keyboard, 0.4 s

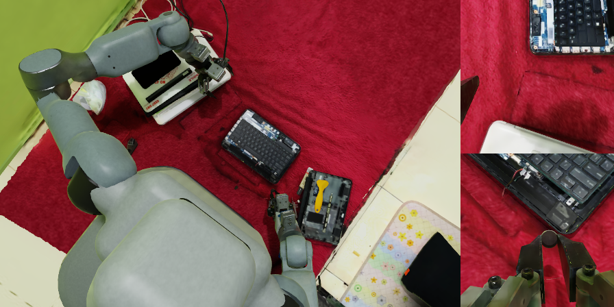R 160 1294 -99, -13 83 54, 99 4 17, 13. L -22 1187 276, 49 79 -36, -59 0 -81, 100. Camera 1384, 0 100 4, 100 0 0

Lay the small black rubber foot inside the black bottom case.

R> d91 f3 s59 i2 e18 j1 x13
